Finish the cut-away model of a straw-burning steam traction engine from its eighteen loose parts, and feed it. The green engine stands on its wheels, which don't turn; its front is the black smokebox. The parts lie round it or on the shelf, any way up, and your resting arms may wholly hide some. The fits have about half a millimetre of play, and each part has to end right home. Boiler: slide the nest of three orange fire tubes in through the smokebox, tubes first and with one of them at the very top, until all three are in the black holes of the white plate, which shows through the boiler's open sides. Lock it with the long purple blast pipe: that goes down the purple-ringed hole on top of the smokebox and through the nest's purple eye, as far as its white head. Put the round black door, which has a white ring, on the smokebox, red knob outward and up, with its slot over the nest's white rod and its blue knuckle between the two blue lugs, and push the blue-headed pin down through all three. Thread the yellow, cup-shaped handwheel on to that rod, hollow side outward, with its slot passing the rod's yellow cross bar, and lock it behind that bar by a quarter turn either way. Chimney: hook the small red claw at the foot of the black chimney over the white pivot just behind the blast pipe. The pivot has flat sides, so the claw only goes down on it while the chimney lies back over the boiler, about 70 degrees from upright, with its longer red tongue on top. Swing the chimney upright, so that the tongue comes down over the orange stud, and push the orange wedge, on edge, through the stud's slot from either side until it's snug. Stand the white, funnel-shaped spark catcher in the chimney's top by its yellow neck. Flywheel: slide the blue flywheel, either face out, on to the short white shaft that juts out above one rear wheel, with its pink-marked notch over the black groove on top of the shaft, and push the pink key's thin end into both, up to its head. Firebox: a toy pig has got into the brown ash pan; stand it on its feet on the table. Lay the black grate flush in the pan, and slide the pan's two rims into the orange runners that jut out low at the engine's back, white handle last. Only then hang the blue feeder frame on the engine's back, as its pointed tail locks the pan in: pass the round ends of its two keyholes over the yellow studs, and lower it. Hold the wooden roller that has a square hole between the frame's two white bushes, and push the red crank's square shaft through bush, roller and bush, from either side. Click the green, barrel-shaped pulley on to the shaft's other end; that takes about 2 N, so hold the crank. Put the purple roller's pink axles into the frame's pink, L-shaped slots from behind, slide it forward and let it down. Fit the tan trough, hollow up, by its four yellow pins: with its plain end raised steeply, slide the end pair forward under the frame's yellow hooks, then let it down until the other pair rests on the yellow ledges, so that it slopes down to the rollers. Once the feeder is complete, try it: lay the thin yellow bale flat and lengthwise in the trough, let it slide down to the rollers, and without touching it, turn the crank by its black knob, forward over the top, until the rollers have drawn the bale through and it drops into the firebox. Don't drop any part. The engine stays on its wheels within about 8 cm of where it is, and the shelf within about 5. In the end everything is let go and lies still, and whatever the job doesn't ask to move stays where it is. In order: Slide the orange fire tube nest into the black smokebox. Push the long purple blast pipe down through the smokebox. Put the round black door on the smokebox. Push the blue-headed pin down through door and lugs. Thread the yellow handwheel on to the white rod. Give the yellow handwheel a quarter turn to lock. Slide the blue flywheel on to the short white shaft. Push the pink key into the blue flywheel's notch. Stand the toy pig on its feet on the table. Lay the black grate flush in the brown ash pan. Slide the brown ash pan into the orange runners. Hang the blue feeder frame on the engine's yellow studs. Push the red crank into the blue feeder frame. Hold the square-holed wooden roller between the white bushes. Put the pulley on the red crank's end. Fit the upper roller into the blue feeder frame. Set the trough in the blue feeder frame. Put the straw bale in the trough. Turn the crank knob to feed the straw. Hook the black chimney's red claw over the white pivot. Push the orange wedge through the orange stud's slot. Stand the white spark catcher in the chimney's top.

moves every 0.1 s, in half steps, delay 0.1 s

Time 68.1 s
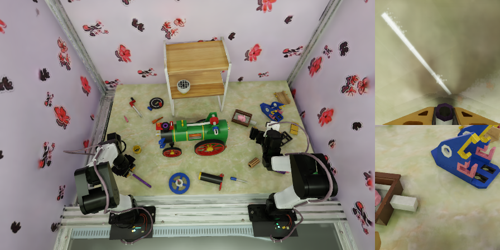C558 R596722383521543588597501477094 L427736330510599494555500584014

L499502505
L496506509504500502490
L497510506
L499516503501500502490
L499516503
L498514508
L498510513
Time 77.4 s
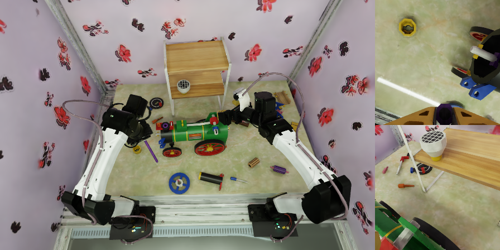C558 R536670380434542562573515567094 L452676348497594533588487545013

R405478481499448505500 L528396551555510523490
R401480477499446505500 L532392558559512521490
R402486476497444506500 L531400561558510519490
R403490473497444506500 L534400566559510517490
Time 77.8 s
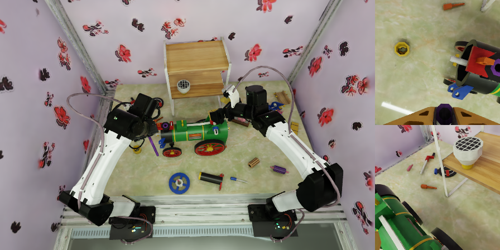C558 R522667380421540546556517581094 L459666352493587549594489532013

R403496473497444506500 L532404562555510514490
R404504471496444505500 L530408559553510511490
R406508470494444506500 L525414555549508508490
R409512468494444506500 L525418550548506507490
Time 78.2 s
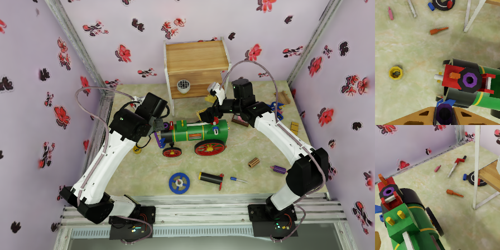C558 R510667380412539528537518591094 L463660356492579560597493523013

R412512477496448505500 L523420547547506505490
R421512484498456504500 L522422545546504503490
R442510485498466504500 L514428540539500500490
R468508482497476502500 L512432537538500501490
